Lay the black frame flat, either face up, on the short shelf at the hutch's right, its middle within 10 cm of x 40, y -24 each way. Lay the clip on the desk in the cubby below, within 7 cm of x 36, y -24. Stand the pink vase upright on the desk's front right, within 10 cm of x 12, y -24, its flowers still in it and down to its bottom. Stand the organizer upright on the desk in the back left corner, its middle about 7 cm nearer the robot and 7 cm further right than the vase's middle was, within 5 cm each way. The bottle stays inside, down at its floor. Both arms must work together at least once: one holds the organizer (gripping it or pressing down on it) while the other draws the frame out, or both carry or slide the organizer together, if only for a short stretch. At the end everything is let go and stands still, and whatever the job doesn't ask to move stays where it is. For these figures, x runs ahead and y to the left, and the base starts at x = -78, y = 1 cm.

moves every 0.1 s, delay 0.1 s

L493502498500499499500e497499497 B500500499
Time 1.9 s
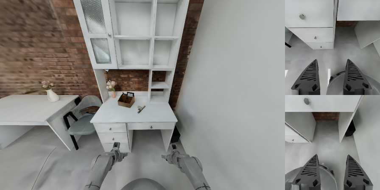C529 R563721344499589546600501500119e552611230 L450718348501587549600499499119e437611230 E500530

L472503492501497498500e488497489
L443503485503494497500e477492478
L415496479505492496500e467486468
L393482478508491497500e460479462
L378462480512492499500e456472458
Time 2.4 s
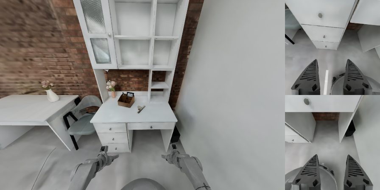C529 R563721345499589546600501500119e552611230 L418716341501583555599492510119e426605220 E500530

L374438484515494502500e456464458
L379416489517498505500e457459461
L393398495518502507500e461456466
L414392500517505509500e467457473
L439398504515507509500e473462480
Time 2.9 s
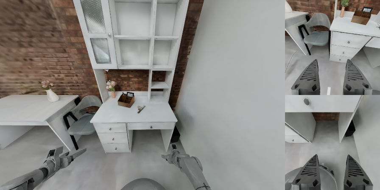C529 R563721345499589546600501500119e552611230 L365678338494565576599493513119e408590204 E500530

L462418505512507507500e481470486
L481448503507505505500e488480492
L494480501502502502500e495491497
L500495501
L500498501
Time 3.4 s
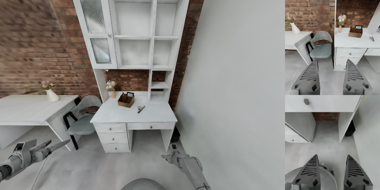C529 R563721345499589546600501500119e552611230 L350649339495553585600500505119e401579198 E500530

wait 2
R491498505501498501500e499500503
R464490519503493504500e497501508
R428477536505485507500e495501517
R397461550508478509500e492501526
R376448550510472510500e491500531
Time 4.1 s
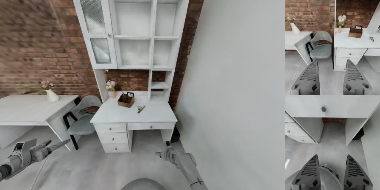C529 R542715353485586549598508516119e551611234 L350649339495553585600500505119e401579198 E500530

R364437540510468510500e490499534
R359429525511465508500e490498537
R364427507511463506500e490496538
R378432488510462503500e492495538
R399442473509464500500e493493536
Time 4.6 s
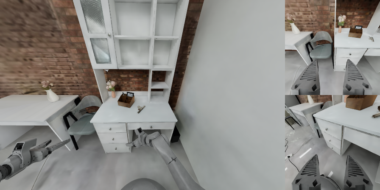C529 R470684360444573539568515572119e546610249 L350648339495553585600500505119e401579198 E500530

R420454465508467498500e495493533
R442467463507471496500e496493529
R461477466506476494500e497493525
R476486475505483495500e498494519
R488492488503490496500e499496513
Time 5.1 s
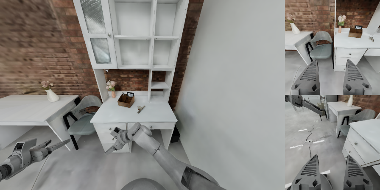C529 R436667339433573512522504597119e544608262 L350649339495553585600500505119e401579198 E500530

R497497499502496498500e500498507
R501498504
R501500503
R500499503
R500499503
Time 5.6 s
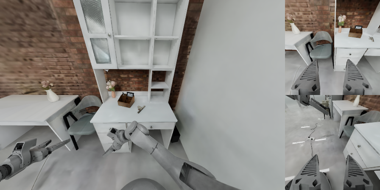C529 R434666336434575510517502599119e544607264 L350649339495553585600500505119e401579198 E500530

R500499503
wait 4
B505500497
B510500495
B515500493
B519500492
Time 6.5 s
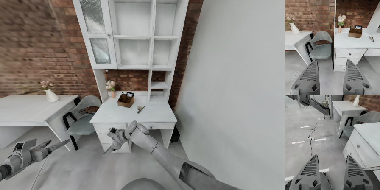C529 R434665338434575510517501599119e544607266 L351649341496553585600500505119e401579200 E500530

B521501492
B522501492
B522501492
B522501492
B522501492
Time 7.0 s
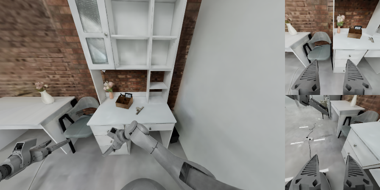C530 R433667336434575509515501599119e543608265 L349650337494553585600500506119e401580197 E500530

B522501492
B522501492
B522501491
B522501491
B522501491
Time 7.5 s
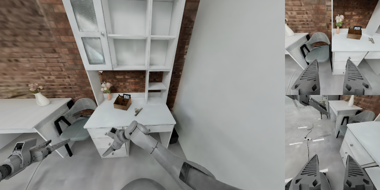C530 R435662336434575510517501599119e545603264 L352645339496553585600500505119e402575198 E500530

B522501492
B522501492
B522501492
B522501492
B522501492
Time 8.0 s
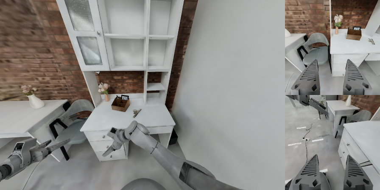C530 R436670335434575510516501599119e546611263 L353653337495553585600500505119e403583196 E500530

B522500492
B522500492
B522500492
B522500492
B522500491
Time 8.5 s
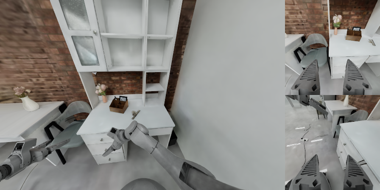C530 R437661339434575510516501599119e547602267 L353644341495553585600500506119e404574200 E500530

B522500491
B522499491
B522499492
B522499492
B522499492
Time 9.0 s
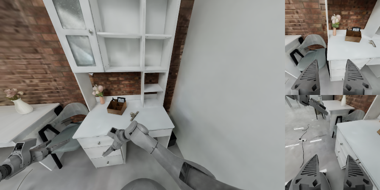C530 R434666333434575510516501599119e544607261 L350649335495553585600500506119e401579194 E500530

B522499492
B522500492
B522500492
B522500492
B522499491
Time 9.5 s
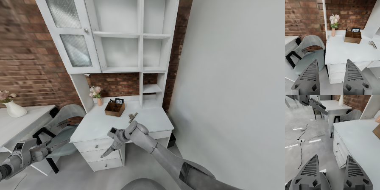C530 R433664336434575510516501599119e543605264 L350647338495553585600500505119e400577197 E500530

B522499492
B522499492
B522499492
B522499492
B522500491
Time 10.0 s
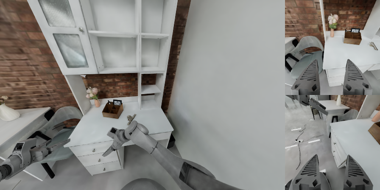C529 R432660335434575510516501599119e542601263 L349643338495553585600500505119e399573197 E500530

B522500491
B522500491
B522499492
B522499492
B522499492
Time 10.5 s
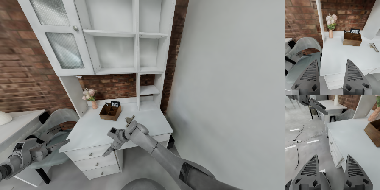C530 R435666335434575510516501599119e544607263 L351649338495553585600500505119e401579197 E500530

B522499492
B522500492
B522500492
B522500492
B522500492
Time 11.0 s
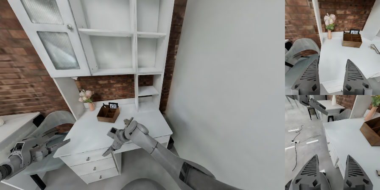C529 R435665335434575510516501599119e545606263 L351648336495553585600500506119e403578196 E500530

B522499492
B522499491
B522499491
B523499491
B523500492
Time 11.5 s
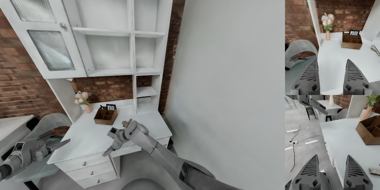C530 R435663336434575510517501599119e545604264 L351646339496553585600500505119e402576198 E500530

B523500492
B522500492
B522500492
B522499492
B522499492
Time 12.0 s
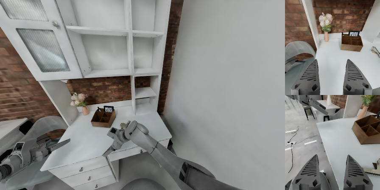C529 R435664338434575510517501599119e545605265 L352647340495553585600500505119e402577199 E500530

B522499492
B522500491
B522500491
B522500492
B522500492
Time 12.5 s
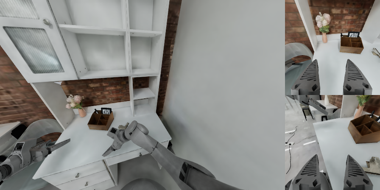C530 R436666334434575510516501599119e546607262 L352649336495553585600500506119e404579195 E500530

B523500492
B523500492
B523499492
B522499492
B522499492
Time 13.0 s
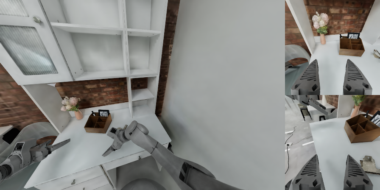C530 R435666337434575510516501599119e545607265 L351649339495553585600500505119e402579198 E500530

B522500492
B522500491
B522500491
B522500492
B522500492
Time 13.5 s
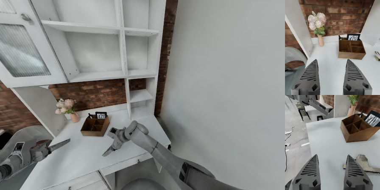C529 R434662339434575510516501599119e544604267 L350645341495553585600500506119e401575200 E500530

B522500492
B522500492
B523499492
B523499492
B523499491
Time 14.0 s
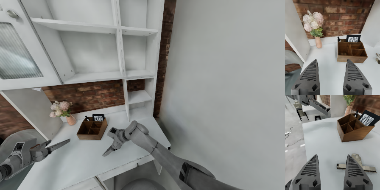C530 R432665337435575512520501598119e539606261 L349648342498553585600500502119e395578199 E500530

B523500491
B522500491
B522500492
B522500492
B522500492
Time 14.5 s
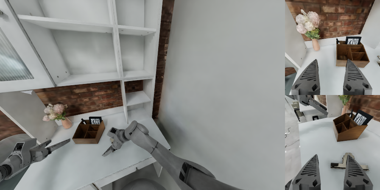C529 R434664338434575510517501599119e543605265 L350647340496553585600500505119e400577199 E500530

B522500492
B522500492
B522500492
B522500492
B522500492
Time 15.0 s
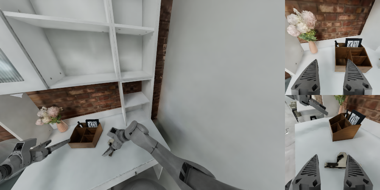C529 R433663338434575510516501599119e543605266 L349647341495553585600500505119e400577200 E500530

B523500492
B523500491
B518499494
B513499496
B508499498
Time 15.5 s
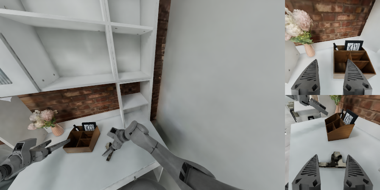C530 R433663333434575509516501599119e543604261 L349646334495553585600500506119e401576193 E500530

hold
hold
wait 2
R498508503e497499500
R494526509500501500500e491497500
R490538513e486495501
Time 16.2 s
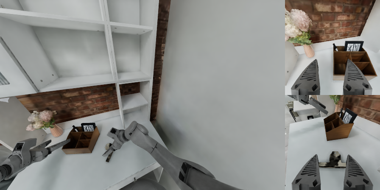C530 R432666334434575510516500599119e542604261 L349646334495553585600500506119e401576193 E500530

R490533506e487495501
R493515501e493498501
R496502500
R498498500
R498499499
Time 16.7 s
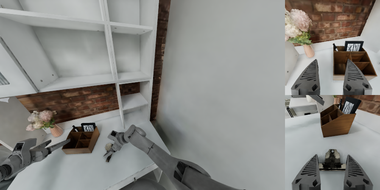C530 R430676337435575510516500599119e538602262 L349646334495553585600500506119e401576193 E500530

R498499499
R498499499
hold
hold
hold
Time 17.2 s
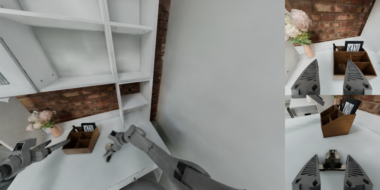C530 R429676336434575510516501599119e538602262 L349646334495553585600500506119e401576193 E500530

R500500500500501500460
R500500500500501500460
R500501499499501500460
R501501499499500500460
R501501499500500500460
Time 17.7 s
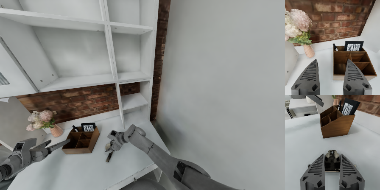C530 R429675337434575511517501599062e538602261 L349646334495553585600500506119e401576193 E500530

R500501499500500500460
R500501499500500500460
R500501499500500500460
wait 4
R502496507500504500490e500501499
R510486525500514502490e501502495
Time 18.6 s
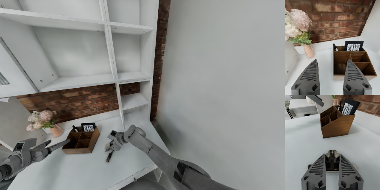C530 R429675337434575511518501598057e538602261 L349646334495553585600500506119e401576193 E500530

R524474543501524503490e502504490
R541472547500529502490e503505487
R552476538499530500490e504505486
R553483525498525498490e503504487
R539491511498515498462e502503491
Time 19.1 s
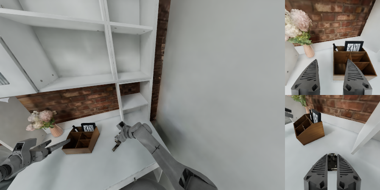C530 R447664357444573539558501582025e539604256 L349646334495553585600500506119e401576193 E500530

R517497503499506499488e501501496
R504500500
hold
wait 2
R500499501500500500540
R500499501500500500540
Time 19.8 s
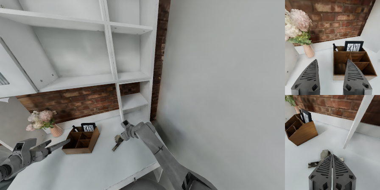C530 R454662359449575543565501576006e540605254 L349646334495553585600500506119e401576193 E500530

R500499501500500500540
R500499501500500500540
R500499501500500500540
R500499501500500500540
R500499501500500500540
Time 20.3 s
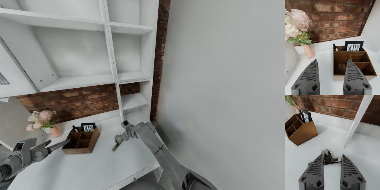C530 R454662359449575543565501576083e540605254 L349646334495553585600500506119e401576193 E500530

R500500501500500500529
R499500500500500500513
hold
hold
hold
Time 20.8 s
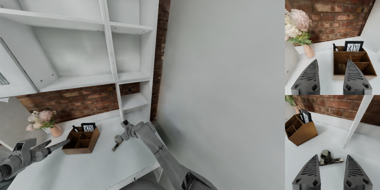C530 R454662359449575543565501576117e540605254 L349646334495553585600500506119e401576193 E500530

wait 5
R497504500501499501500e502501499
R489511500502496502500e505502498
R480521498504492504500e509504497
R476527494504490506500e512505496
R479529491504490507500e513505496
R485525489503492506500e511504496
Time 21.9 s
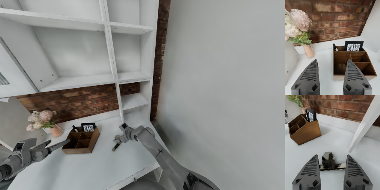C530 R446669359440568541557500582117e543606254 L349646334495553585600500506119e401576193 E500530

R491518490502495504500e508503497
R496509494e504501498
R499504497
R500502498
R500502498
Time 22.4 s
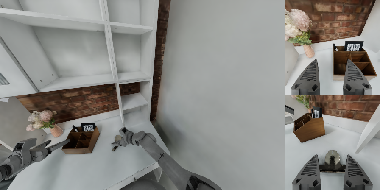C530 R443675356434564539552501586117e546607253 L349646334495553585600500506119e401576193 E500530

R500501498
R500501498
hold
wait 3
R500500500500500500460
R500500500500500500460
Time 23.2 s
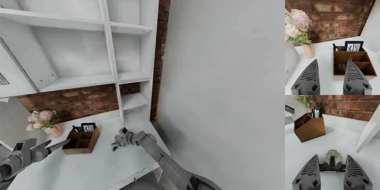C530 R443675356434564539552501586108e546607253 L349646334495553585600500506119e401576193 E500530

R500500500500500500460
R500501500500500499460
R500501500500500499460
R500501500500500500460
R501501501500500500460
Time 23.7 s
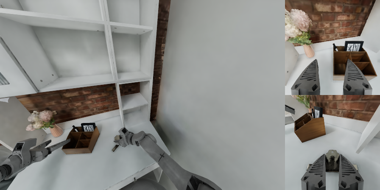C530 R442675356434564539552501586058e546607252 L349646334495553585600500506119e401576193 E500530

R501501501500500500460
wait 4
R504495504500504500490e497500495
R515484510500514500490e492501481
R527475512500522500490e488501468
R527480505499519501490e489500470
